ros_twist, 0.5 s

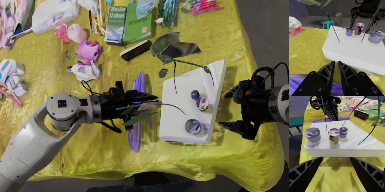R 320 -196 47, 24 72 -65, 95 -32 0, 71. L 383 4 45, 18 -81 -56, -97 -22 1, 9. Camera 116 -227 704, 38 34 -86, -3 -93 -37

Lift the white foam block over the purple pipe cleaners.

right_twist: {linear: {x: -0.012, y: -0.035, z: 0.025}, angular: {x: 0.00, y: -0.01, z: -0.01}}
right_gripper: {position: 0.082}
left_twist: {linear: {x: 0.016, y: 0.036, z: 0.027}, angular: {x: -0.01, y: 0.01, z: 0.00}}
left_gripper: {position: 0.082}
